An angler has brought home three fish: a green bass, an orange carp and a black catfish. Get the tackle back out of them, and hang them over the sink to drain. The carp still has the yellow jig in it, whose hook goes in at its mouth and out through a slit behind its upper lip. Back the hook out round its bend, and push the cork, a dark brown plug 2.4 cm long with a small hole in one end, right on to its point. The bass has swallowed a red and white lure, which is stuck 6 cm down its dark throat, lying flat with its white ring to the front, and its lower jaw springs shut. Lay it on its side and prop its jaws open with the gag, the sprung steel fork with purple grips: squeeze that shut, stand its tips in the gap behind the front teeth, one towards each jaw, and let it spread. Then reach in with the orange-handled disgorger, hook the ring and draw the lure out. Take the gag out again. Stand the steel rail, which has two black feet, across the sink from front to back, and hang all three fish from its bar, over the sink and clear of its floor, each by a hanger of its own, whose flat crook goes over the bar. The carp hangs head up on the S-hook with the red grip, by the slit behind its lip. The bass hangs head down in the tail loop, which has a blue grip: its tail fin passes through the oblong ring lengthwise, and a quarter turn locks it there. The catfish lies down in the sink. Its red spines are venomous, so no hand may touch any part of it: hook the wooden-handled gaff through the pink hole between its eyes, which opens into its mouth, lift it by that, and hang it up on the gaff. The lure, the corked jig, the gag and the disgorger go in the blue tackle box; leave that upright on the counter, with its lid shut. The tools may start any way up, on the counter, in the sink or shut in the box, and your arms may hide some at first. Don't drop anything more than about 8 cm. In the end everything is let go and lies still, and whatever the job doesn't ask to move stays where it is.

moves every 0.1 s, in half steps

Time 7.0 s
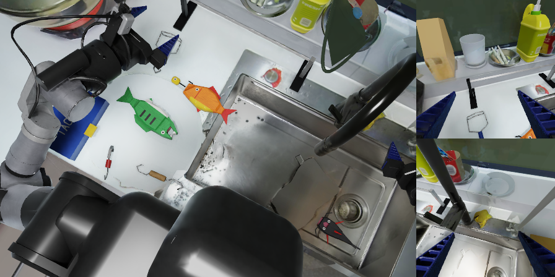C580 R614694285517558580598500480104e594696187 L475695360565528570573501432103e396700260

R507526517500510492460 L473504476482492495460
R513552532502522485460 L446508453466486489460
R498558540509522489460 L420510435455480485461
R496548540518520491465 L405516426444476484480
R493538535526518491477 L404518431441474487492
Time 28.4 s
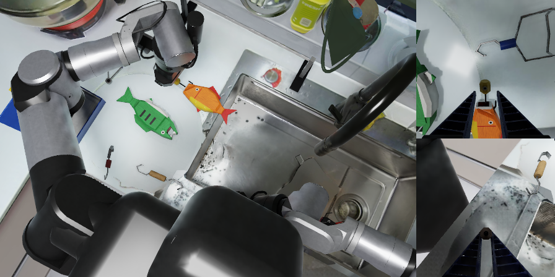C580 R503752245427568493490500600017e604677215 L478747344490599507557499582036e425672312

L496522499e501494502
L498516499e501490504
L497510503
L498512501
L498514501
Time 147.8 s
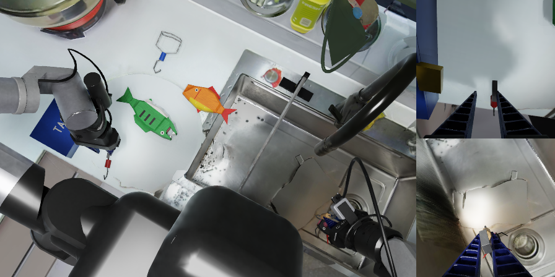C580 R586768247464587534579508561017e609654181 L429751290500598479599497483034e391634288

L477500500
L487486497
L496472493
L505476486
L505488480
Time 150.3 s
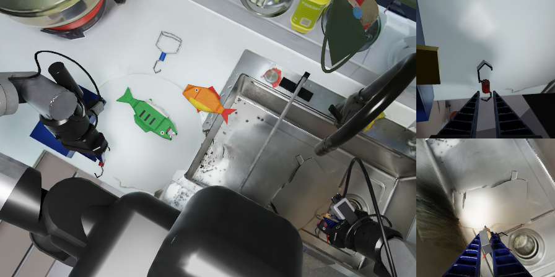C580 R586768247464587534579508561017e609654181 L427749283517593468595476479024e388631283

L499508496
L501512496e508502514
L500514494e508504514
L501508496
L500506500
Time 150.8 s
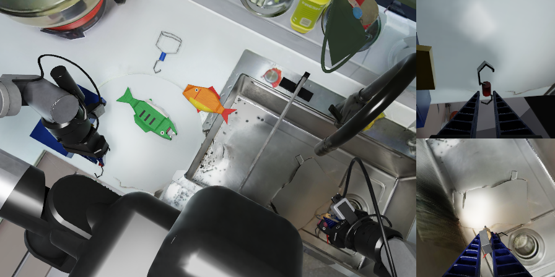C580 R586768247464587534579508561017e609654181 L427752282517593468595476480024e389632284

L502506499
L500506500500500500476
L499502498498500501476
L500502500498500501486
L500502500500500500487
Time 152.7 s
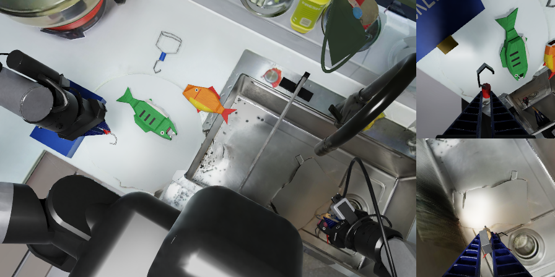C580 R586768247464587534579508561017e609654181 L439724301528596502581476554014e388616262

L575488562497442519490
L592508572496442522490e518556634
L607520587496438524490e523612668
L622532604498438517490e538648676
L632538618503438512490e563662669
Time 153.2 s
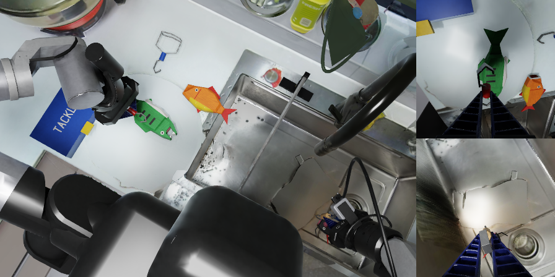C580 R586768247464587534579508561017e609654181 L456728315510599505555490583014e393629286

L630544620508444500490e572646634
L616546605509452487490e567612585
L586546586505464480490
L571544586506466476490
L548546564505474482490
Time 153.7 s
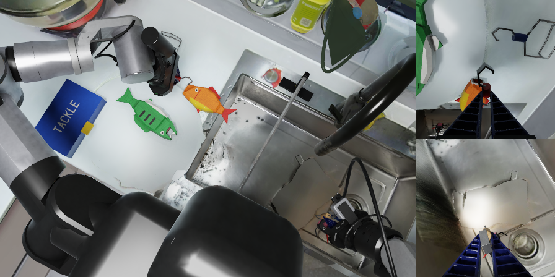C580 R586768247464587534579508561017e609654181 L482739341520597517518479596014e406653306

L529546540503484487490
L513528517500492494490
L501510504
hold
hold
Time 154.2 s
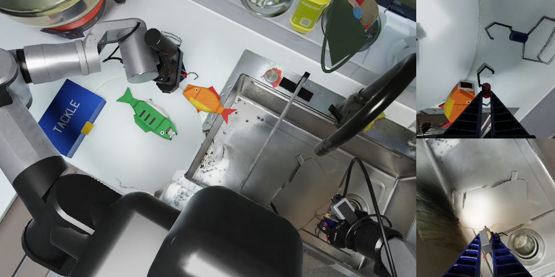C580 R586768247464587534579508561017e609654181 L484744344523596519512478597014e408658307

hold
L500512500
L500524500501502498490
L498530499
L498532499502500499490
L499524498
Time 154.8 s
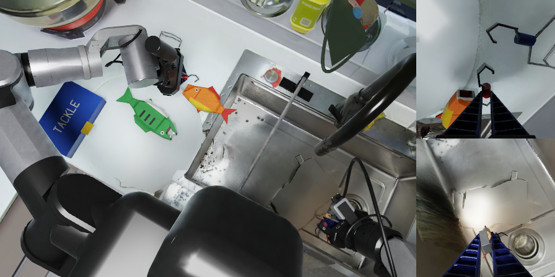C580 R586768247464587534579508561017e609654181 L484750344524595520513476596014e407660306

L496518495
L494508491
L492504486500496500490
L491500484500492500490
L491500482500490500490
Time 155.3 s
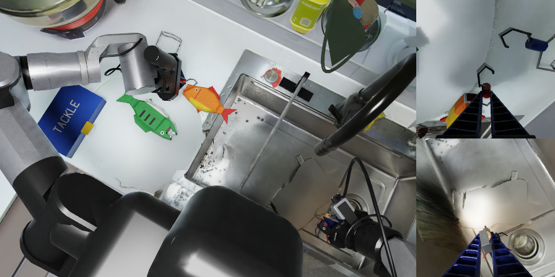C580 R586768247464587534579508561017e609654181 L483751341524595522509476597014e406661305

L489502484500496500490
L489502484500504500490
L493500496500520500490
L497500503500532500490
L497500513500532500490
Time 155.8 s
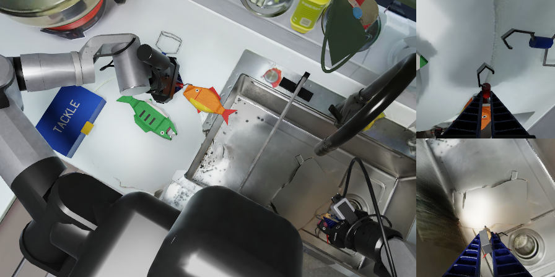C580 R586768247464587534579508561017e609654181 L481751339527595517524476594014e404659304

L500498515500534500490
L500498516500534500490
L500500515502534499490
L496500516502524499490
L492498517500516500490
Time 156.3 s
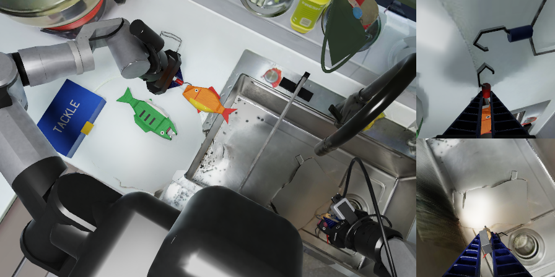C580 R586768247464587534579508561017e609654181 L481751342531595509550476583014e406659305

L493498512500510500490
L498498509
hold
hold
hold
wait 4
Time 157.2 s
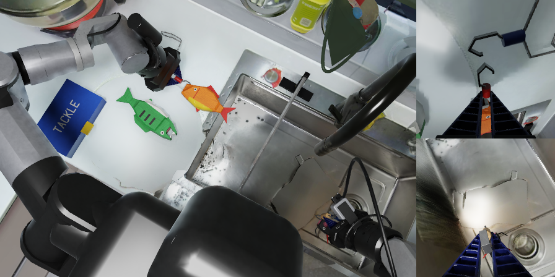C580 R586768247464587534579508561017e609654181 L480751343531595508553476582014e406659306

L506482509508506500490
L513464517517514502490
L527454530521524502490
L535452536521532502490
L543454538521538501490
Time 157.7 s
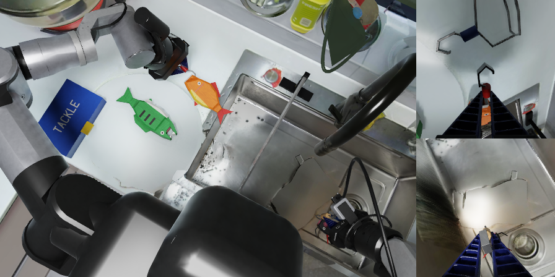C580 R586768247464587534579508561017e609654181 L486742350532593516569465564014e409657308

L545458537521540501490
L552460531519540501490
L555460528518542505490
L558460522519544507490
L559460517519544507490
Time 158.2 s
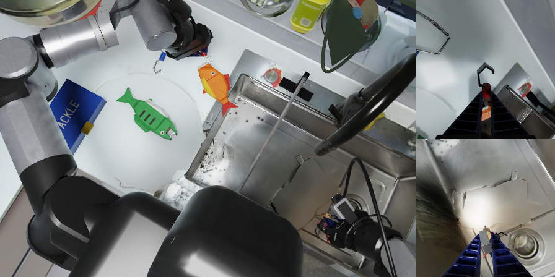C580 R586768247464587534579508561017e609654181 L498733356535592519588461528014e418658312

L558462507520544505490
L558464501522546504490
L551468490526548503490
L549468482528546503490
L542470472527546501490e501480502
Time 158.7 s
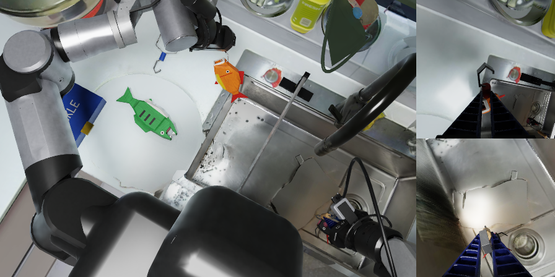C580 R586768247464587534579508561017e609654181 L514723355541588524590465475014e425656315

L540468464528548496490e491478498
L526472460529544494490
L521474455531544492490
L509478450532542487490
L502478448531540483490
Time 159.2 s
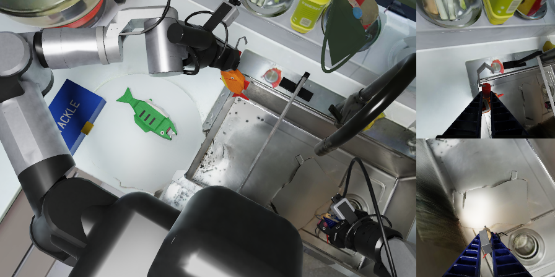C580 R586768247464587534579508561017e609654181 L520715345559576528568472432014e416652311

L493482444531540483490
L489482445532538479490
L479484446531536475490
L471488446530534473490
L462492450529528471490
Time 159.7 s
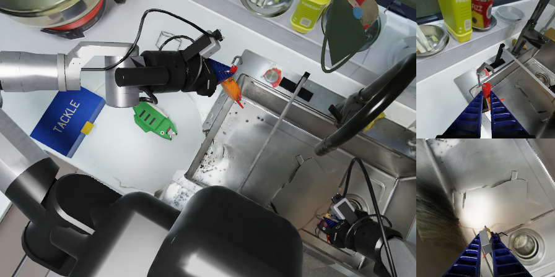C580 R586768247464587534579508561017e609654181 L516708333583550525536487408014e399649300

L458496451528526467490
L449502452527524464490
L440500454530522459490e429598399
L475506469521514469490e462584438
L516514483509506487490e501560487
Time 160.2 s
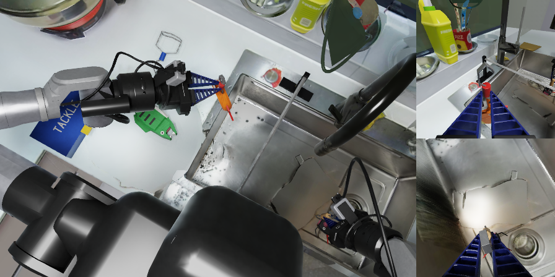C580 R586768247464587534579508561017e609654181 L511707324596522517518500402014e388663287

L556508485501506498490
L568508484500508500490
L566512484498508501490
L567512486498508501490
L569512485
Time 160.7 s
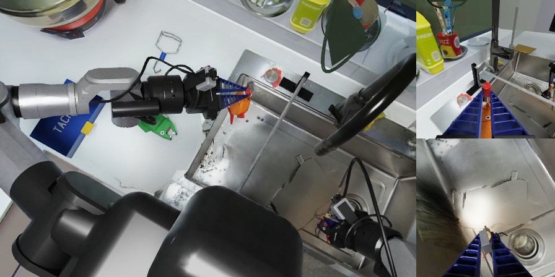C580 R586768247464587534579508561017e609654181 L528710320597521512512500401014e398672296

L569514485500504500490
L561526488500500500490
L554538494500494500490
L541554499500486500490
L530564502498482501490
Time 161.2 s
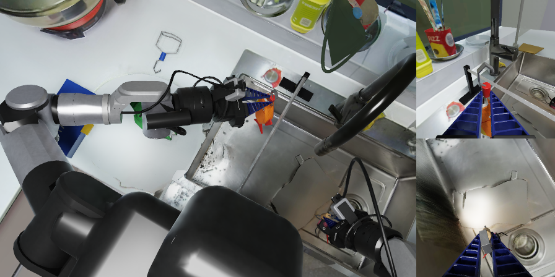C580 R586768247464587534579508561017e609654181 L542719319596521518518501402014e410688296

L520568505496480501490
L518566505498478501490
L514554505498482501490e528572434
L509542504498486499490
L504520505499492498490
